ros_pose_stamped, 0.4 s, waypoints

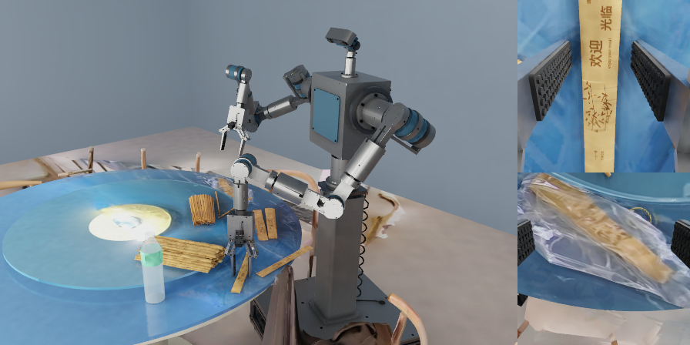R 340 -414 168, 24 4 -97, 57 -81 10, 93. L 513 267 -18, 0 2 -100, 87 -49 0, 45. Camera 944 1615 850, -32 -88 -34, -94 34 0
right_pose: {position: {x: 0.3405, y: -0.4140, z: 0.1685}, orientation: {x: 0.945, y: 0.305, z: 0.119, w: 0.017}}
right_gripper: {position: 0.0927}
left_pose: {position: {x: 0.5130, y: 0.2669, z: -0.0181}, orientation: {x: -0.864, y: -0.503, z: -0.006, w: 0.007}}
left_gripper: {position: 0.0450}

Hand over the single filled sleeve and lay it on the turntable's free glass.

right_pose: {position: {x: 0.3404, y: -0.4141, z: 0.1684}, orientation: {x: 0.945, y: 0.305, z: 0.119, w: 0.017}}
left_pose: {position: {x: 0.5122, y: 0.2629, z: -0.0190}, orientation: {x: -0.866, y: -0.500, z: -0.002, w: 0.002}}
left_gripper: {position: 0.0294}
